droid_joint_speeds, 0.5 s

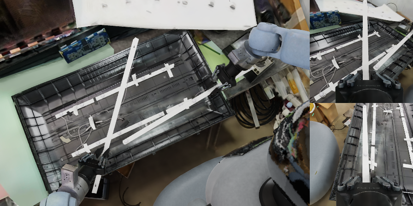R joints -30 36 -29 88 11 -9 -55, 374 -154 102, -3 57 -82, 100 4 -1, 18. L joints 73 -18 2 -97 -53 0 24, 359 262 128, 46 -62 -64, -69 -70 19, 18. Camera 68 232 1350, 28 -15 -95, -47 -88 0

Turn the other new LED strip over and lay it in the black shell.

[0.07, 0.31, -0.03, -0.04, -0.14, -0.26, 0.02, 1.00, 0.14, 0.02, -0.09, 0.06, -0.44, -0.20, 0.22, 1.00]
